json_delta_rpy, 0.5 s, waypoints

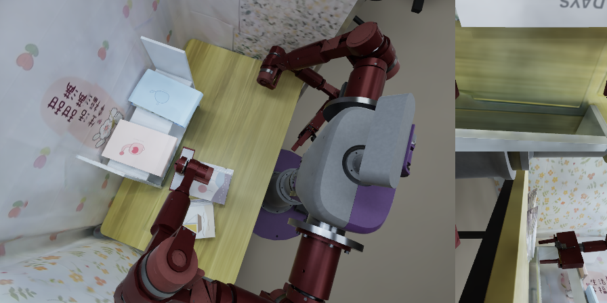R 49 -174 15, 32 95 0, 0 0 100, 92. L 465 130 64, 18 1 -98, -10 100 0, 92. Camera 243 190 1043, 8 -21 -97, -93 -36 0

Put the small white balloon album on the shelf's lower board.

{"right": {"position": {"x": 0.2, "y": 0.0, "z": 0.0}}, "left": {"position": {"x": 0.4, "y": -0.3, "z": -5.6}, "rotation": {"roll": 0.1, "pitch": 0.2, "yaw": 0.2}}}
